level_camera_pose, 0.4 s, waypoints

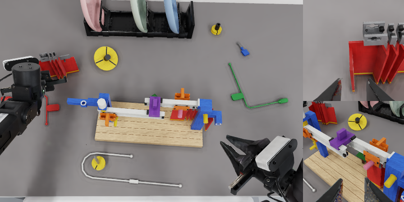R 195 581 171, -62 39 68, 76 12 64, 20. L -307 729 413, -21 62 76, 97 4 24, 21. Camera 853, 4 91 42, 100 -4 0
R549645293438539568576512564020 L423682353479562576597504524021

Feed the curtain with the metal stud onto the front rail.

R549645293438539568576512564019 L420692363478561576596500527021
